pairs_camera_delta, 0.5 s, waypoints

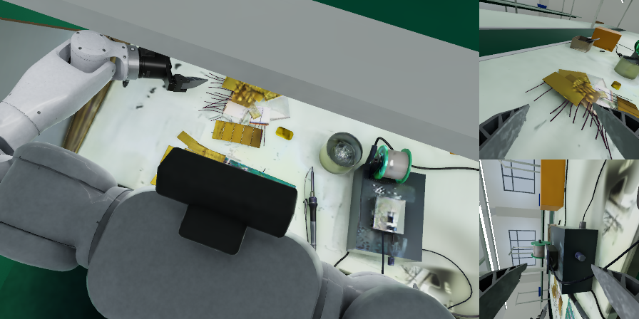R 331 268 689, 21 -85 49, -2 49 87, 82. L -102 -224 859, 87 -6 48, 31 84 -45, 83. Camera 834, 0 -26 -96

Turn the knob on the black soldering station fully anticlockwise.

R: position x=+0 y=+0 z=+0 rotation rx=+0.0 ry=-0.1 rz=+0.0 | L: position x=+170 y=+79 z=-40 rotation rx=+6.3 ry=+3.5 rz=+28.3
